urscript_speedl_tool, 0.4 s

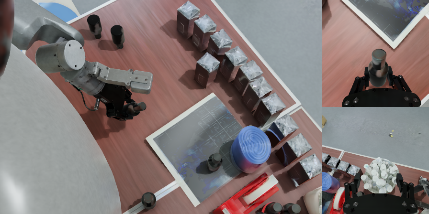R 366 659 62, 54 57 62, 74 2 -67, 69. L -81 883 355, 47 88 -8, -16 0 -99, 32. Camera 974, 0 93 38, 100 0 0

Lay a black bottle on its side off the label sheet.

speedl(in_tool([0.000, 0.000, 0.000, 0.00, 0.00, 0.00]), a=5) # right
rq_move(0) # right
speedl(in_tool([-0.075, -0.049, -0.017, 0.09, -0.66, -0.23]), a=5) # left
rq_move(255) # left
